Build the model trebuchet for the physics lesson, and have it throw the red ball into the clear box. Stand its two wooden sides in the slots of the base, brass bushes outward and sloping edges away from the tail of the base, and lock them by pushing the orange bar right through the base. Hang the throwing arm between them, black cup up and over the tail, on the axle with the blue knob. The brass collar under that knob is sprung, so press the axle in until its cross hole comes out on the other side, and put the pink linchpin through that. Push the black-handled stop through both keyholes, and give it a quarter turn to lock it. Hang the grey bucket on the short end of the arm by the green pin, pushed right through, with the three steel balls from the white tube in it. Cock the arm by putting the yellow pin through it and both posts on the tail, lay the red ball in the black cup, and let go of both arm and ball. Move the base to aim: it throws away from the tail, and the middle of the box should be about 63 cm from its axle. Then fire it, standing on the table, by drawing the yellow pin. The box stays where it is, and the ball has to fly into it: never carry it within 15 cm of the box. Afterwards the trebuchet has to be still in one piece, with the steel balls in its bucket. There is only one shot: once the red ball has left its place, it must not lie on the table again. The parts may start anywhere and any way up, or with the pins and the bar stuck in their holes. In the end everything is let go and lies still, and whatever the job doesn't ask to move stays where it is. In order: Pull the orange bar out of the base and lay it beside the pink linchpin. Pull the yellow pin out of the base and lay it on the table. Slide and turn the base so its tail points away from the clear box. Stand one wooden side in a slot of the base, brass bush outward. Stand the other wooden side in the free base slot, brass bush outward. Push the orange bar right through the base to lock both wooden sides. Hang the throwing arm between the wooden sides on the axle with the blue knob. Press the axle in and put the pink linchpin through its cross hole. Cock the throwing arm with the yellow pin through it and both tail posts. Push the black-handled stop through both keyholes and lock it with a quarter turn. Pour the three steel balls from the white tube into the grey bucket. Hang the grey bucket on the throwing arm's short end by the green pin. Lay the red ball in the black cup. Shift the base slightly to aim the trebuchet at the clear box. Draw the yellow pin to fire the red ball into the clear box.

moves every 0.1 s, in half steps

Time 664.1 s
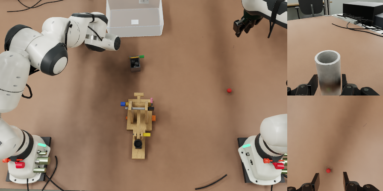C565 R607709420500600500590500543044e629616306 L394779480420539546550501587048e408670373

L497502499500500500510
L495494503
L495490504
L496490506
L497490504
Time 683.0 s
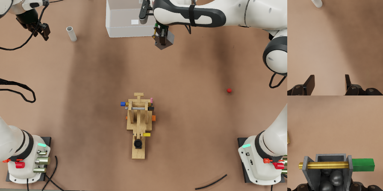C565 R524726425504600492515507599054e605633350 L389710418500600500591500458054e344621306

R471486476465454530490
R468486475467454533490
R467490478468454535490
R466492479471456538490
R462506480473456541490e508520532
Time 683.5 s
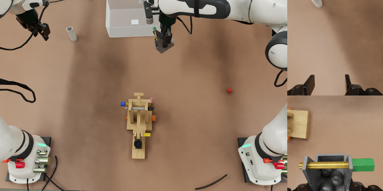C565 R524727422493597477486522597054e608635354 L389710418500600500591500458054e344621306

R462520480476458542490
R460544481479458545490
R458566486482460546490
R458552491487472537490
R457558494488476536490
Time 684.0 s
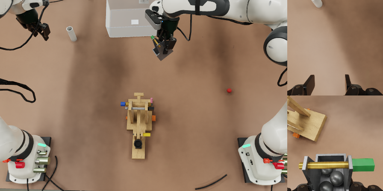C565 R522738419482592464460527588054e610638359 L389710418500600500591500458054e344621306

R454560497491478537490
R452562496492478539490
R454572497493480541490
R455576499493482541490
R454578502493482541490
